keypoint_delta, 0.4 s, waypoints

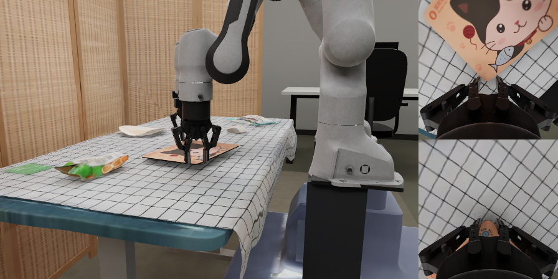R -71 250 1259, 2 100 7, 97 -3 25, 38. L -35 247 952, 0 100 0, 96 0 28, 38. Camera 286, 0 20 98, 100 0 0

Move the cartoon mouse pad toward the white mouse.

R507486529493500484503503483 L512489581506500497496500502
